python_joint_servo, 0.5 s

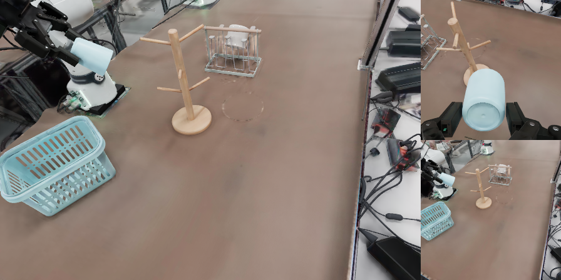R joints -18 -59 -32 -156 7 113 -66, 282 -170 362, 48 32 -82, 45 -89 -8, 58. Camera 840 -536 643, -36 56 -75, 90 41 -12
arm.servo_j([-0.313, -1.022, -0.560, -2.723, 0.127, 1.978, -1.153])
arm.gripper.move(0.058)

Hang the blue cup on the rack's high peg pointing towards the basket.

arm.servo_j([-0.245, -1.153, -0.605, -2.775, 0.195, 1.967, -1.252])
arm.gripper.move(0.018)
